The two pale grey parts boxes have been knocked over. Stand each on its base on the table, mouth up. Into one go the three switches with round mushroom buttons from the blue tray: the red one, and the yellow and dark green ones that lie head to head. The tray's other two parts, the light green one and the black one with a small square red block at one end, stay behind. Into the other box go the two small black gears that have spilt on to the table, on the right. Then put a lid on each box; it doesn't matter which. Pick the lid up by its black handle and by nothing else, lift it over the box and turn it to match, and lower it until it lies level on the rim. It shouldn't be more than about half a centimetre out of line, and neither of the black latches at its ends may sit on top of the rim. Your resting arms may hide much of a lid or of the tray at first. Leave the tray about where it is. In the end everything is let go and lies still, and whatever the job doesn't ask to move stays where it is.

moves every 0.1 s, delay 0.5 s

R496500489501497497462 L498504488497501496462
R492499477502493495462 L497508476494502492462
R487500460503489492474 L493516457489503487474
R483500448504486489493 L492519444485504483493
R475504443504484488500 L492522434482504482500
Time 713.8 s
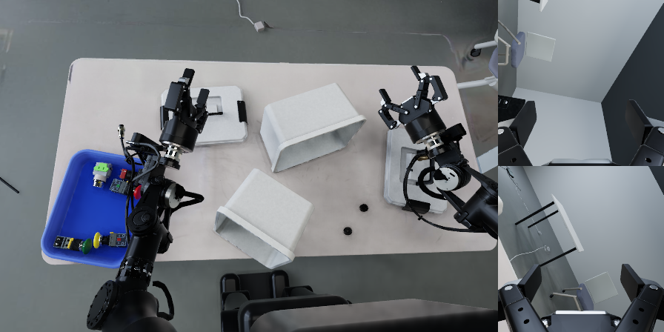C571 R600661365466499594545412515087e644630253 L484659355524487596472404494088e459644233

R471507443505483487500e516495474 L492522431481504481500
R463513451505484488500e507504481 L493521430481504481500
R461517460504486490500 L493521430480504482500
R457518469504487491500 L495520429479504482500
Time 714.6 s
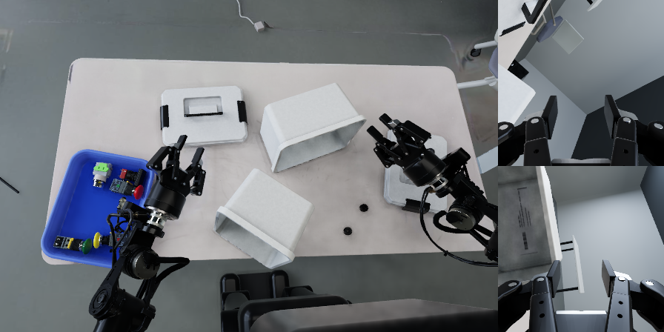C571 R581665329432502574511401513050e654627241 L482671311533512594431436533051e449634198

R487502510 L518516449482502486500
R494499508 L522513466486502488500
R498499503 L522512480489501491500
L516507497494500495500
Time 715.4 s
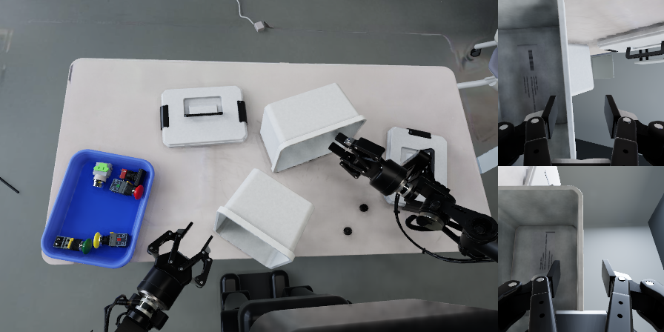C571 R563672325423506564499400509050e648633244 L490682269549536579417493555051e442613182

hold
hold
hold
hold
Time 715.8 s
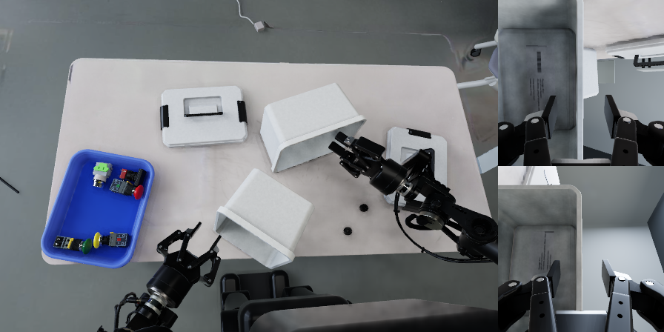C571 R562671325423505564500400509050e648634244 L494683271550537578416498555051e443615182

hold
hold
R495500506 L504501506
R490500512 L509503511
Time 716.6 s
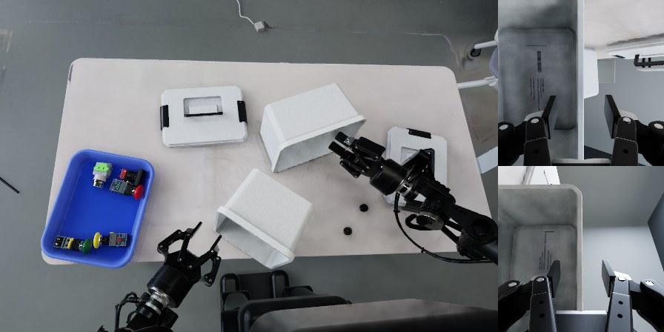C571 R562672325423506564499400509050e646635244 L494684271550538578416498555051e443617183

R495498506 L503502505
R498498503 L501501502
hold
R499498501
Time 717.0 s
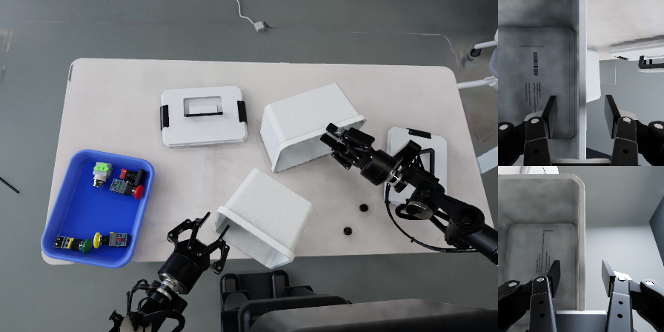C571 R557673331423506564499400509050e642637248 L499685277550537578416498555051e445622185

R499498500
R499498500
hold
hold
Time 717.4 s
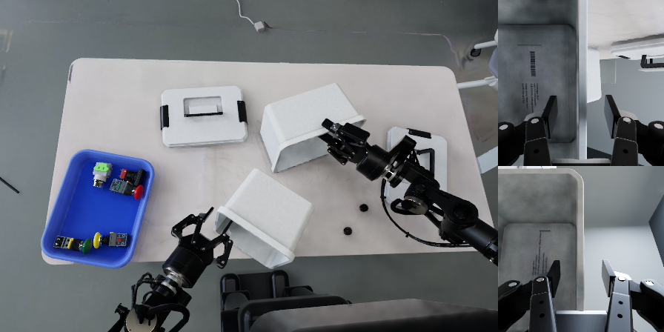C571 R556673334423506564499400509050e640637250 L500686280551537578416498555051e445624186

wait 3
R500500500500499500460 L500500500500500500460
R500500500500499500460 L500500500500500500460
R501500501500500499463 L500500500500500500463
R501501500500500500482 L500500500500500500483
R500499500501500500493 L500500500500500500493
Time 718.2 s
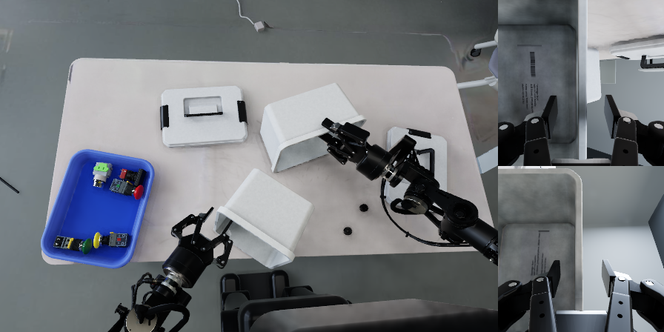C571 R555672334423506564500400508050e640637250 L500686279550537578416498555051e445624186

R500500500500500500493 L500500500500500500493
R500500500500500500493 L500500500500500500493
R499495500 L500494500
R499490500 L500489500
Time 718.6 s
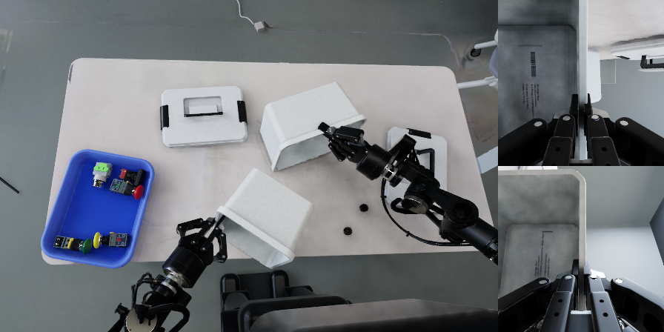C571 R555672334423506563499400509008e640637250 L500686280550537578416498555008e445624186

R505480503495505503493 L499480501506506503494
R510474506489509506493 L499474502510511506494
R512476505485512508493 L499473503514515510494
R514481506483514508493 L500473504516518511494
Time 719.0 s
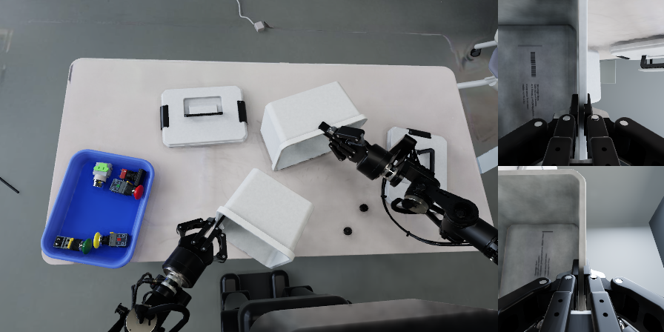C571 R555672333423506563499400509007e641637250 L500685280550537578416498555008e445623187

R514484505483515509493 L499475504516519512494
R514486505483515509493 L498476503516518513494
R514490504482515509493 L498478502517518512494
R514492505482515508493 L499481502517519512494
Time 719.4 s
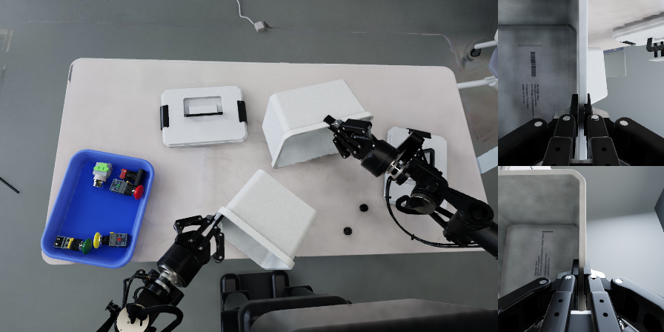C571 R558664336430511571508403523007e644635248 L500677280558533575425484565008e441619189

R513495505482515508493 L499484502516518512494
R512496505483515509493 L500484501516518512494
R511498505483515510493 L501486500517518512494
R512502504483515509493 L500487500517518512494
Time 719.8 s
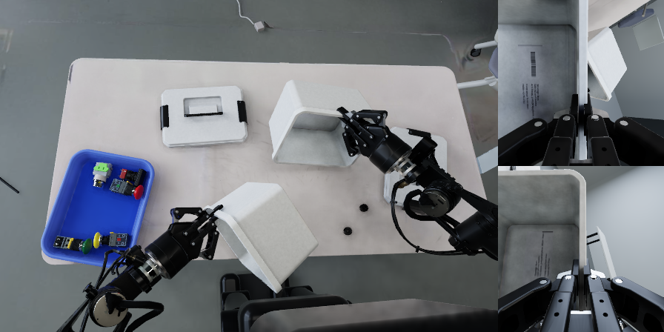C571 R564659338446525580527415545007e646634246 L499668281571528564450456575008e436614194

R510503504485513508493 L500489499517518511494
R508504504488511507493 L501490498517518511494
R518510506486514505493e515446533 L501492498516517512494
R523512508484517505493e507455528 L501492498516518512494
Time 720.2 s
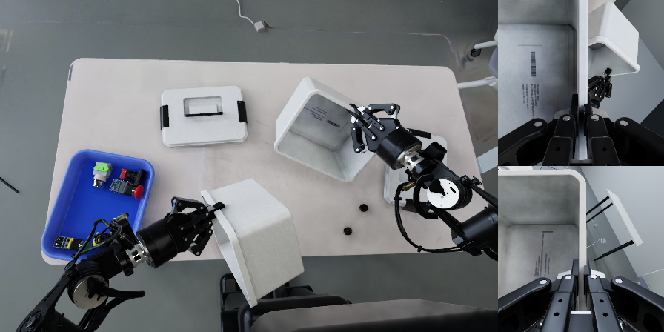C571 R571659340461543582548434558007e645634248 L498663281582530550481433572008e433611199

R522514507483519506493e499467523 L501494497516519511494
R520514507483518507493 L501495497516518511494
R516516506484517507493 L502496497516518511494
R514518505484517507493 L501497493515520512494
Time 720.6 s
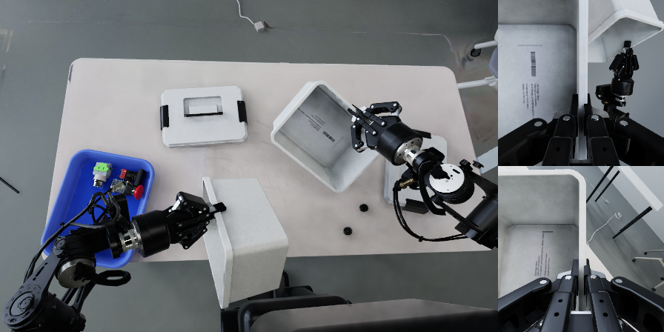C571 R572662340467554577563451561007e645628254 L498661280587534536508419558008e432611204

R512521504484517508493 L500499494515520512494
R513523504485517508493 L501499495515520511494
R511524503487515506493 L501500495515520511494
R509524502489512505493e489495510 L500501495515519510494
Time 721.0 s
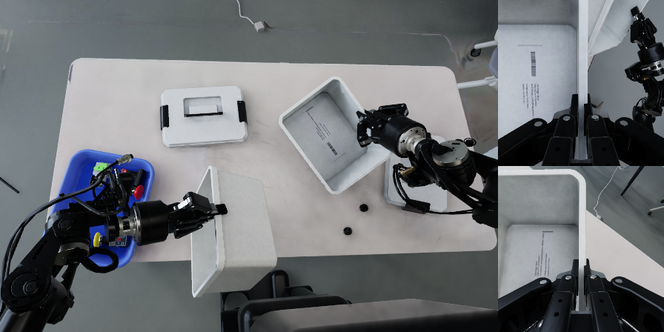C571 R580669342480572567581474552007e645616262 L498660279587543522535412533008e430609210

R504519501494507503493e493492508 L500502494515520510494
R504512503498503500493 L500503494515520510494
R500508502 L500503495515520510494
R499508501 L500505495514520509494
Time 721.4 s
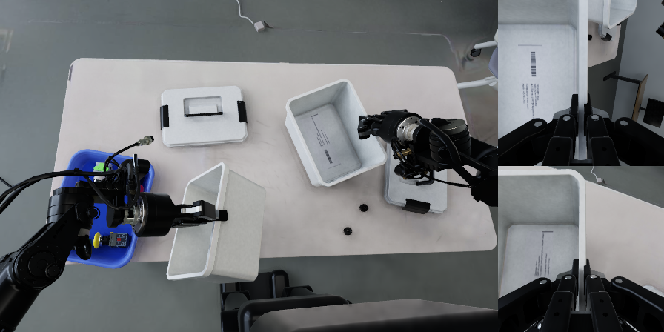C571 R585679343487584552594494534007e641615267 L498660277583556508556417501008e428599220

R499505500e499489504 L501506494514521509494
R501503499e500485505 L500507494514521509494e502490512
R503499501 L500507495514521508494e502487513
R502499501 L496508496514522508494
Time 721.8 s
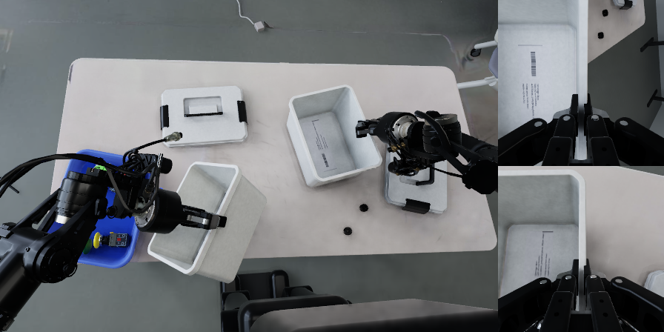C571 R587686344489588546597499525007e638613269 L497662276571570498565434462008e428596225

L496510496513522507494
Re499486504 L497511495512522507494
Re498482506 L496512495512523506494e504483514
R502499501 L495512496512523506494
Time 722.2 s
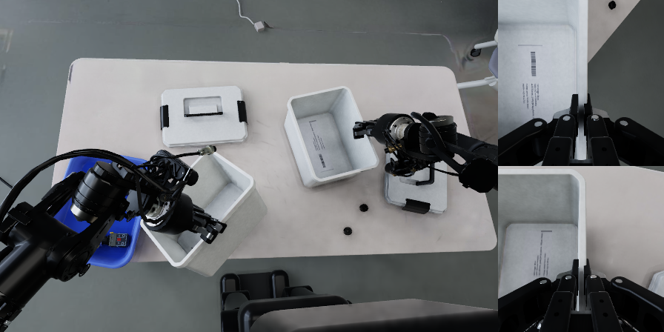C571 R587688344488588546597500526007e637610271 L497666274559581493556453432008e428595230

L492513498512523507494
L493513499512524506494
Re497484505 L494514498510524505494
Re496482506 L493515498510524505494
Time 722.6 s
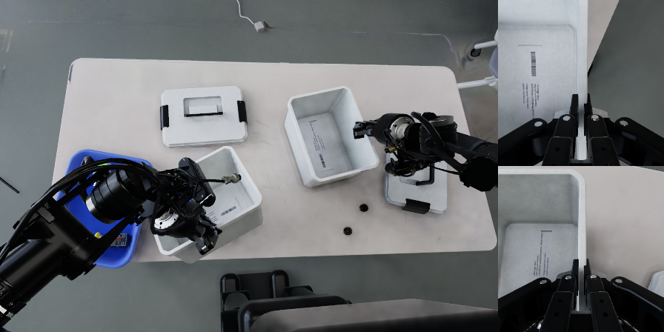C571 R586687344488588546597500526007e637608271 L496671272547588491534473410008e429591234

L494515498509523504494
L495514497507521504494
L497513499504512503494
L498512501502505501494
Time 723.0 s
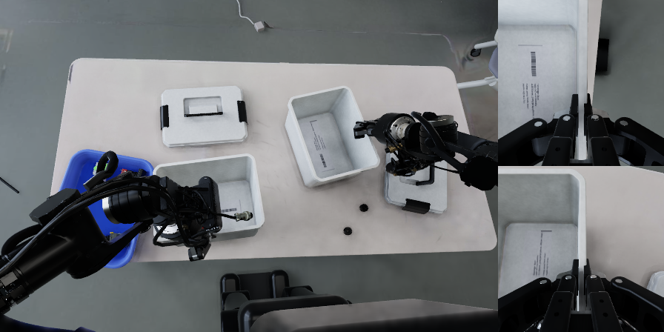C571 R587688344488588546597500525007e636606272 L493677271535593492503491400008e432586240

Re496487504 L500511501
Re495487504 L499508501
L500504501e506495507
Le505494506
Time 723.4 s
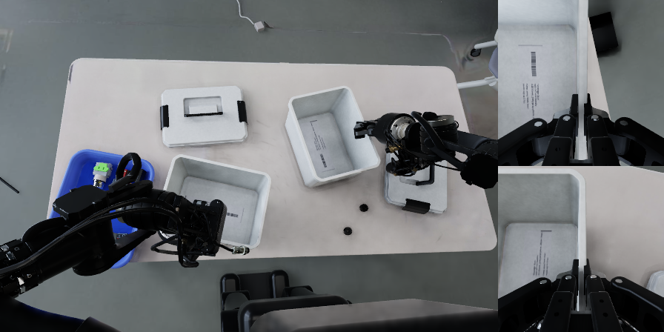C571 R587687344488588546597499526007e635603273 L491683270527596493476500403008e434583245

hold
hold
hold
hold
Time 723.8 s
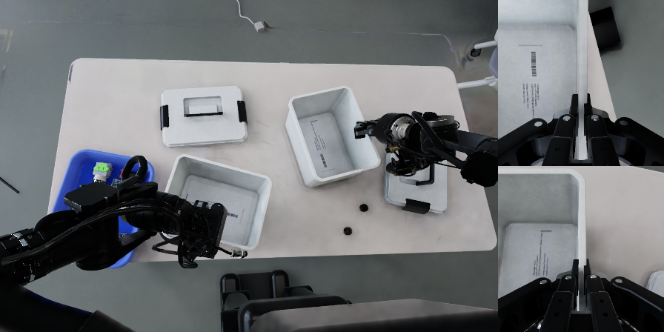C571 R587687344489588546597499525007e635600274 L491686270527596494474501403008e436582248

hold
hold
hold
R500500500500499500534 L500500500500500500536
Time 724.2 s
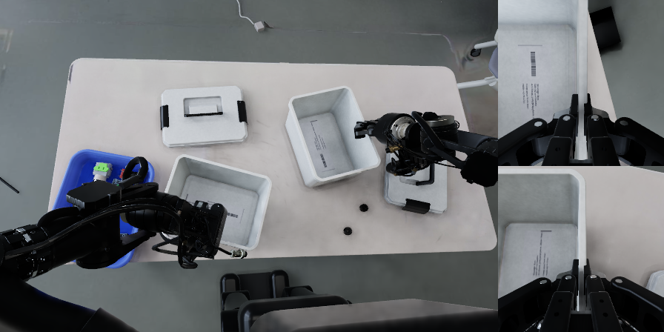C571 R587687344488588546597499525007e634600274 L491686270527596494474501403008e437581250

R500500500500499500534 L500500500500500500536
R501500500500500500527 L500500500500500500527
R501500500500500500508 L500500500500500500508
hold
hold
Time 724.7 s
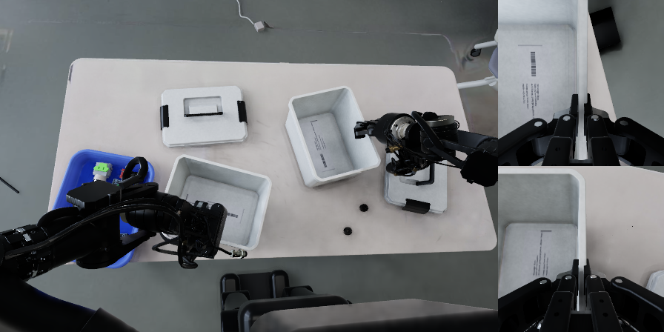C571 R587687344488588546597500526014e634600274 L491686270527596494474501403015e437581250

hold
hold
R501488497 L499487500
R502477494 L497473501
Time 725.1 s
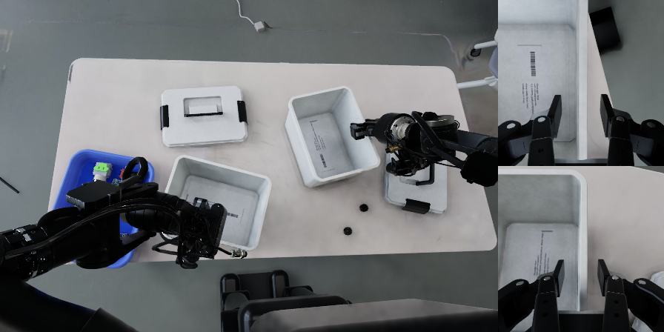C571 R587687344488588546597500526041e635599274 L491686270527596494474501403042e437579248

R501466490501499500500 L494466503501494500500
R500463486501498499500 L491466504501488499500e493477472
R498472470499490497500e513467488 L487478502500478498500e492483469
R496482456497482495500e514466485 L483489502500470499500
R496496443495477493500 L480497499499468499500
R494504437495474492500 L481499498499468498500
R493515434493473492500 L480502497498467497500
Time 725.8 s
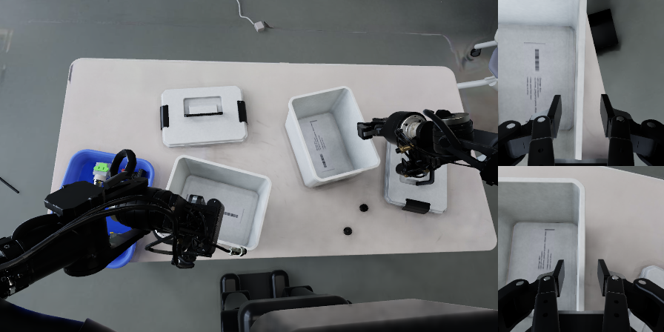C571 R588678340488588545596499527041e639594272 L489676270528596494480500402042e435576243

R492520436493472492500e498488498 L479504496497467497500
R493526440492472492500e488489507 L478506496497467498500
R492528445491472491500 L478506496497467498500
R493529451490473491500 L481506496497473499500
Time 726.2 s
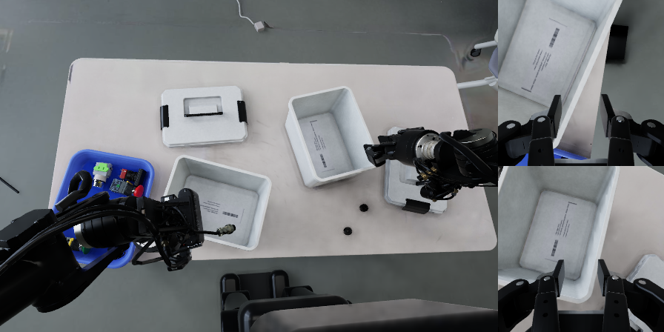C571 R587674320485591538585493552041e644583267 L482672271530595506521499402042e432572230

R493529453490474491500 L484505496497478499500
R495529463491480492500e465504522 L486505497497478499500
R495528470492484494500e461504522 L483506497497476499500
R498522487497490496500 L481508497497472499500
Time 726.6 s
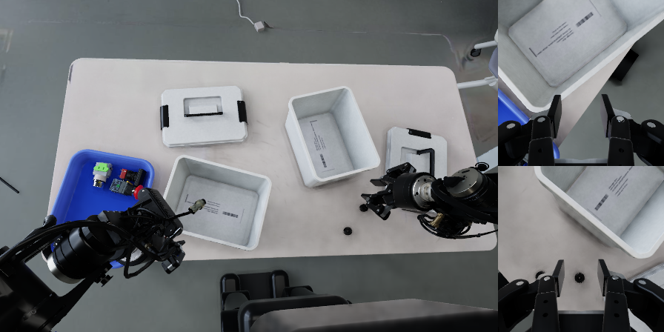C571 R585683294485596521556491582041e643580267 L473673270528594517564494424042e430574218

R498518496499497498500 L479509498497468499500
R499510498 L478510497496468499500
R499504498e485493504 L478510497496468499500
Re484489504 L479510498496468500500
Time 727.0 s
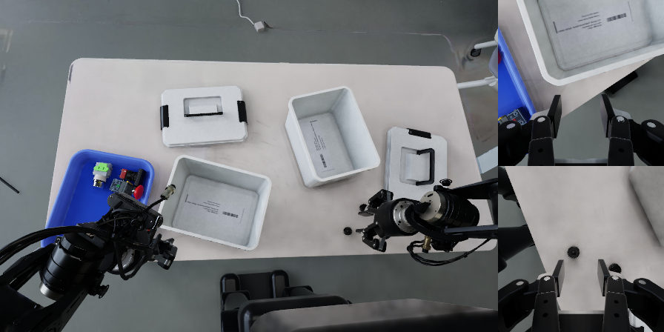C571 R584695277492600505526498597041e633583273 L465675269523595523587490451042e430574213

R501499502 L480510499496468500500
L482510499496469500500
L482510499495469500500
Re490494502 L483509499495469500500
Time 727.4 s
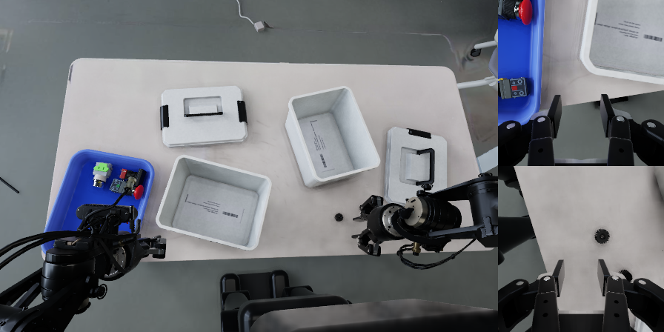C571 R583701274494600502521499598041e626585277 L456679267513595527599486502042e430574212

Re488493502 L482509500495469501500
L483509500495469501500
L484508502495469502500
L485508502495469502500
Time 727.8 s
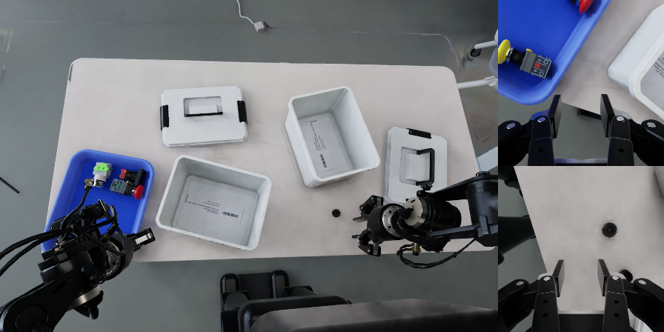C571 R584700275495600503520498598041e623583278 L449683266503597525589486544042e430574215

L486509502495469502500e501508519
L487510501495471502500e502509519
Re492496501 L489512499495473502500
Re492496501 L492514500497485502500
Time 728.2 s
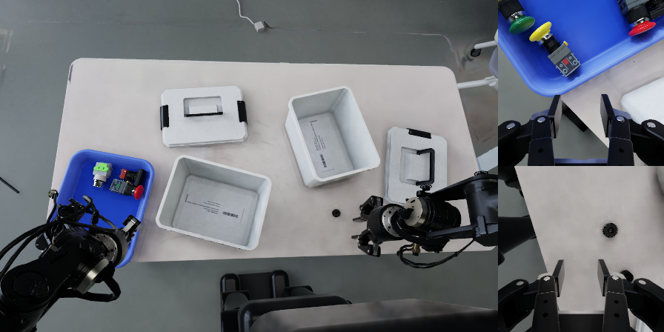C571 R584700275495600503520499598041e621581278 L442687265491598515553492584042e430575224

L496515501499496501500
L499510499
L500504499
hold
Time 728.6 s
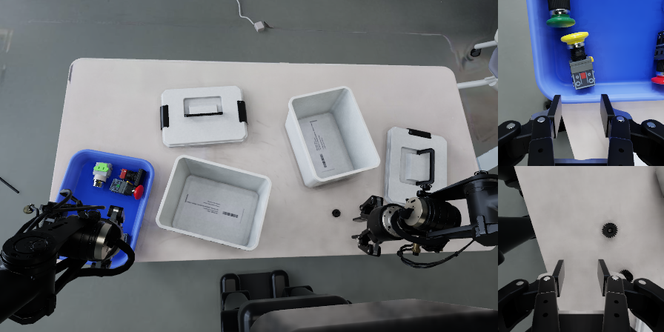C571 R584700275494600502521499598041e620581278 L438690264485599502511500599042e430578231

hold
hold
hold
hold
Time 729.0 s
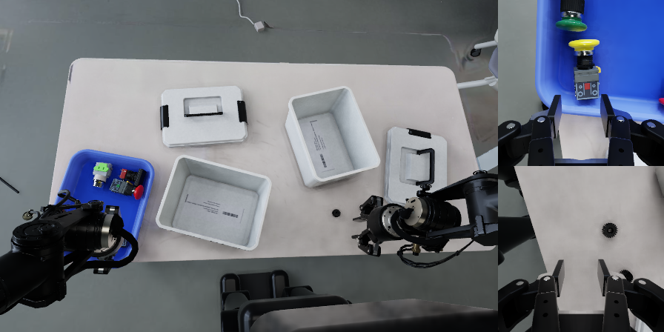C571 R584700275495600503520498598041e619580278 L437694264484599500508501600042e431580236

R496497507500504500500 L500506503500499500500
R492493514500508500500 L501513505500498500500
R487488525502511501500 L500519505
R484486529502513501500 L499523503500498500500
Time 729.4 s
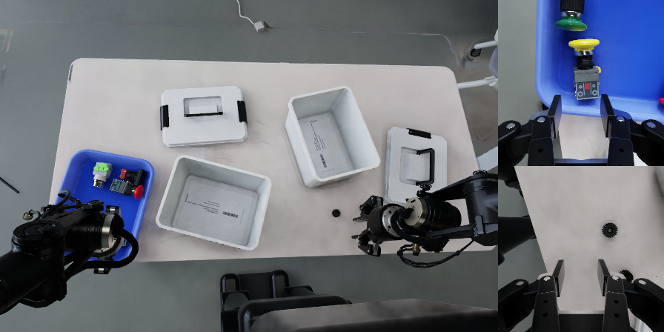C571 R584700275495600503520499598041e618580278 L437694264484599500508501600042e431581236

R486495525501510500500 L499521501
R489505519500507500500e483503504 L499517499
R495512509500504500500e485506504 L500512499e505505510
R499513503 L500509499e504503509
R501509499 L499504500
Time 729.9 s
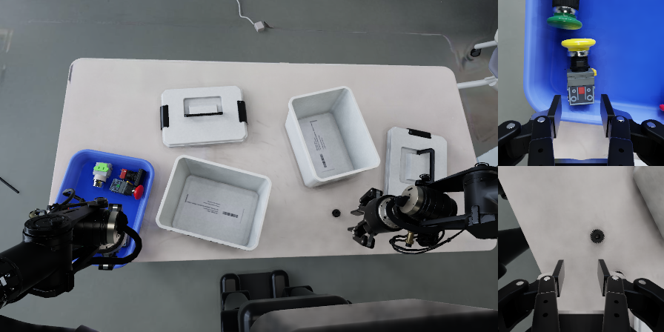C571 R579696282495600503536499593041e616579278 L437701267484599501504500600042e432584241

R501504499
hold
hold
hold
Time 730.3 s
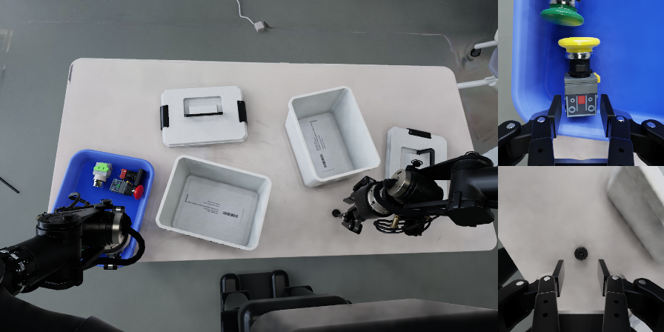C571 R576699287495600504542498591041e612580279 L437707266484599500504501600042e433588244

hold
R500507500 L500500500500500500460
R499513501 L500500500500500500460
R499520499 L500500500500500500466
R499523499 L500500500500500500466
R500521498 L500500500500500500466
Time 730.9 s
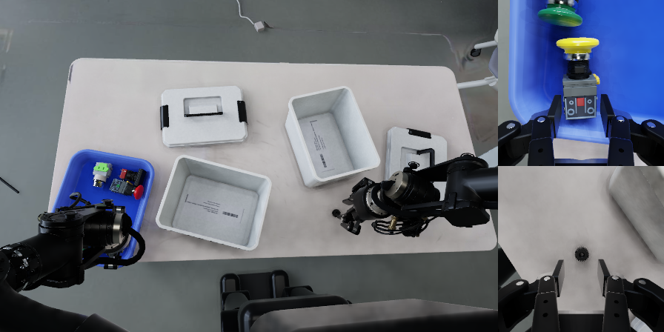C571 R576700287495600504542498591041e612582280 L437707267484599500504500600042e434588245

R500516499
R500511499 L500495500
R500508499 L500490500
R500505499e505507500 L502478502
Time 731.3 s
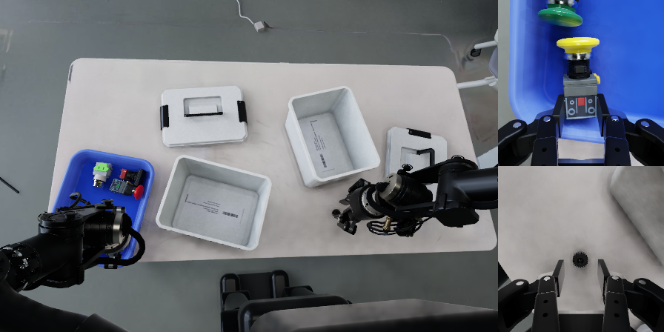C571 R576706287495600505542498591041e611586280 L437707267484599500504500600035e434588245

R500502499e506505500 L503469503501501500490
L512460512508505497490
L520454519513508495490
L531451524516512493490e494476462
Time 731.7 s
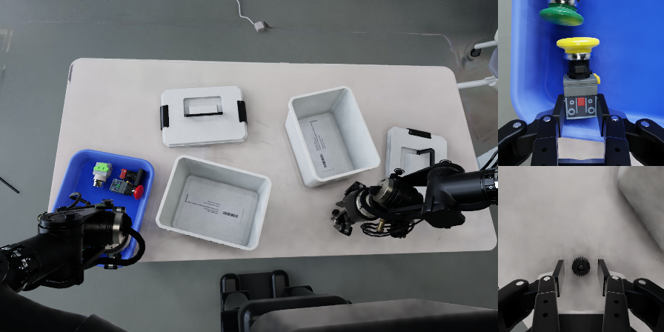C571 R576712287495600504542498591041e610591281 L437705266484599500504501600035e433586243

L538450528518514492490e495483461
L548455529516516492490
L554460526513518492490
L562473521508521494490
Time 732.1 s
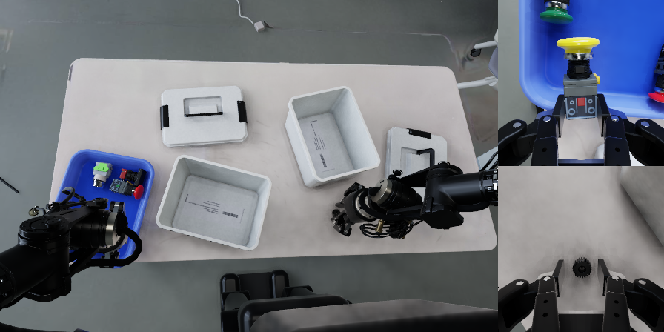C571 R576713287495600504541498591041e611593281 L440693269486599507510495599035e432579237

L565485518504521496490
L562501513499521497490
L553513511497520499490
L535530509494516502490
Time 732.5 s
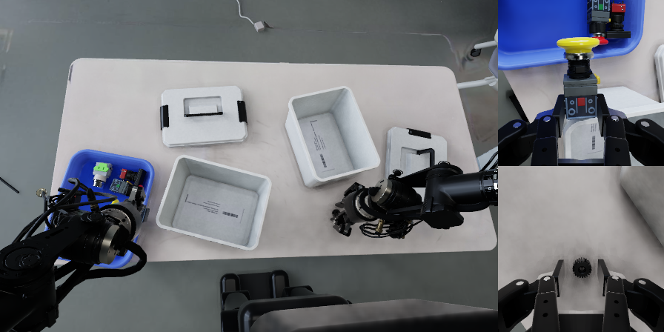C571 R576713287495600504542498591041e611593281 L459674281503595531531469590035e431573227

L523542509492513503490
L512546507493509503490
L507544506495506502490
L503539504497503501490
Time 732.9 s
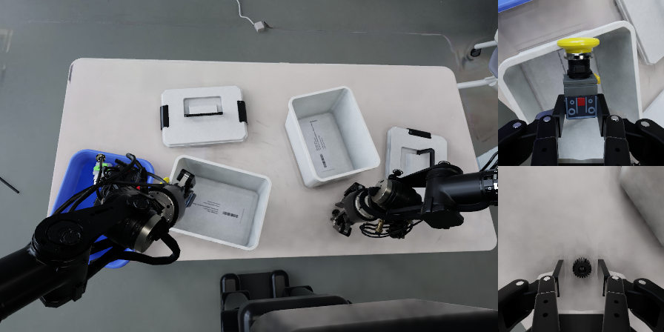C571 R576713287495600504542498591041e611593281 L482673288516594530554466577035e436573241

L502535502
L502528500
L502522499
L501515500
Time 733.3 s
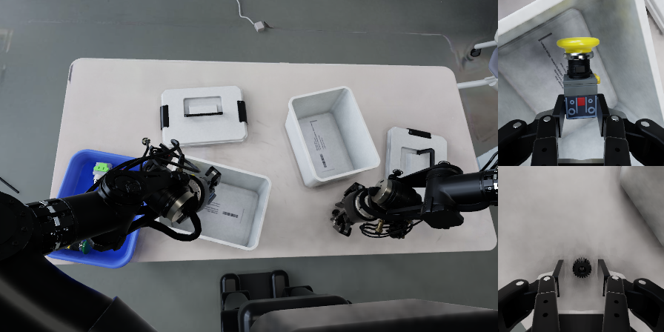C571 R576713287495600504542498591041e611593281 L488687292517597520565474572035e444579258

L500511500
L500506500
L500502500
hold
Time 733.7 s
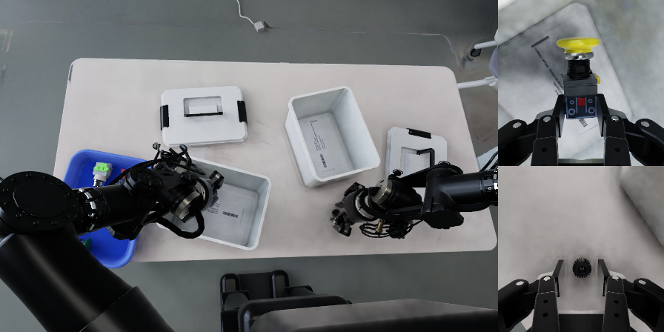C571 R576713287495600504542498591041e611593281 L489701293517597518566476571035e448588264

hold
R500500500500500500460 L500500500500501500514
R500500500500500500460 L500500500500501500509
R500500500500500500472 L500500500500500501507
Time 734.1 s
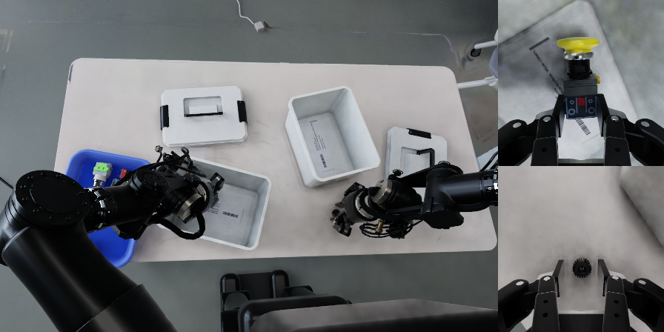C571 R576713287495600504542498591041e611593281 L489704293517597517566476571035e449591265

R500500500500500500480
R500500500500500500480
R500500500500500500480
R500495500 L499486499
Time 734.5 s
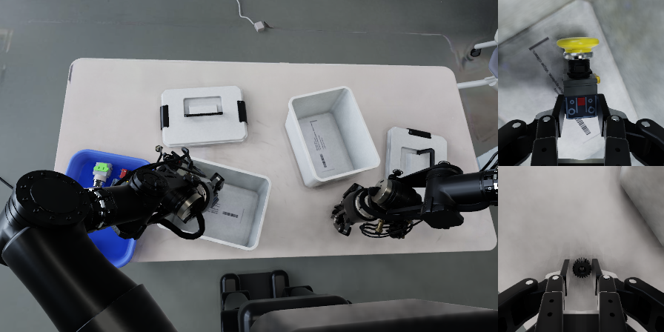C571 R576713287495600504542498591021e611593281 L489704293517597517566476571044e449591265

R500489500 L498472498
R500476502 L492454501502498500500
R500466503501500501490 L488442502503497500500
R499453511503500506490 L471443510509491502500
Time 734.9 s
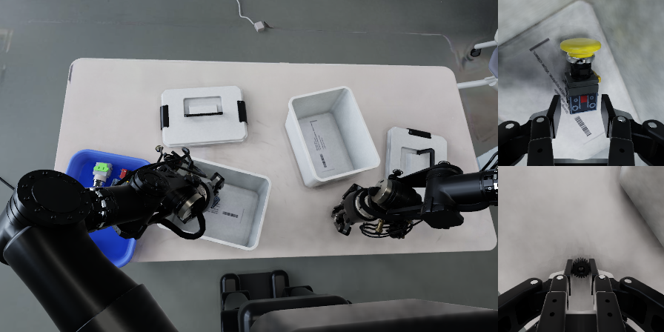C571 R576713287495600504542498591021e611592281 L489704293516597517566476571044e449590265

R499445517505499509490 L456449516513486504500
R498440530508500511490 L443470515510482508500
R496438536509500512490 L439487517508482510500
R495454546508500509490 L436509514502482514500
